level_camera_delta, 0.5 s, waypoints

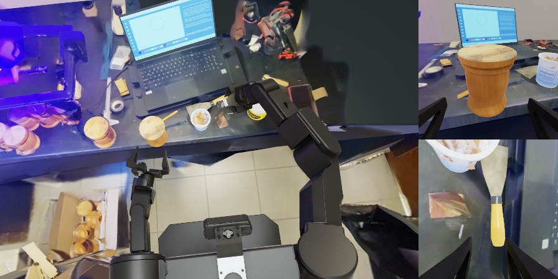R 59 1184 516, -45 87 20, -33 -37 87, 40. L -228 1188 323, 11 5 99, 99 -1 -11, 99. Camera 1252, -1 96 30, 100 1 0

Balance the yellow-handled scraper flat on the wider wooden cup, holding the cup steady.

R491500507501496497499 L500500500500500500500
